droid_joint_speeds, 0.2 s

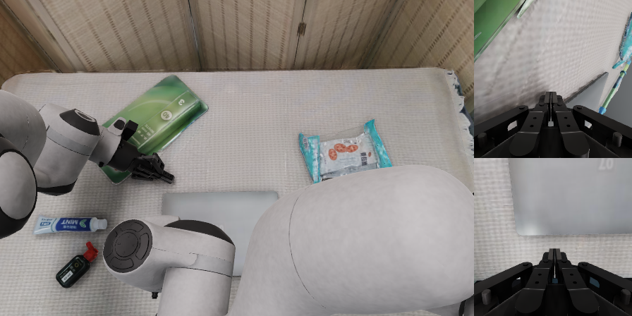R joints -29 21 83 -149 -35 145 38, 208 116 97, -4 -1 -100, 2 -100 1, 1. L joints 9 33 1 -122 -52 115 5, 468 184 23, -20 -75 -63, 11 -65 75, 1. Camera 152 -39 863, 41 4 -91, 2 -100 -3

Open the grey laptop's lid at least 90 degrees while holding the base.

[-0.02, 0.07, 0.01, 0.01, -0.12, -0.04, 0.09, 1.00, 0.00, 0.00, 0.00, 0.00, 0.00, 0.00, 0.00, 1.00]
